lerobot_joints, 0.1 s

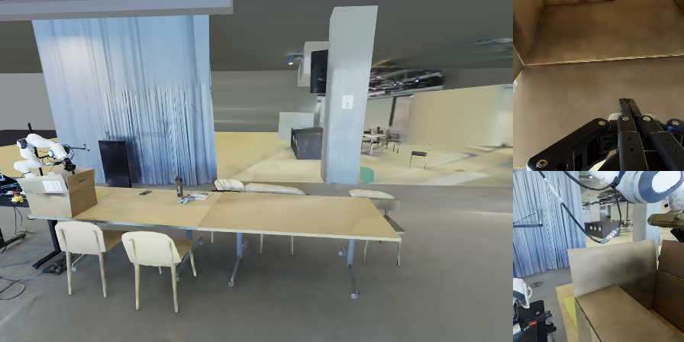R joints -31 20 18 -96 1 140 -15, 737 -179 419, 43 -1 -90, 3 100 1, 3. Camera 2949 -2300 1130, -14 95 -27, 99 14 0
{"j1.pos": -31.0, "j2.pos": 20.0, "j3.pos": 18.0, "j4.pos": -95.6, "j5.pos": 1.3, "j6.pos": 139.9, "j7.pos": -14.6, "grip.pos": 3}

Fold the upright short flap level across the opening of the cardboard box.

{"j1.pos": -32.6, "j2.pos": 22.8, "j3.pos": 21.5, "j4.pos": -89.2, "j5.pos": 5.6, "j6.pos": 144.4, "j7.pos": -23.1, "grip.pos": 0}
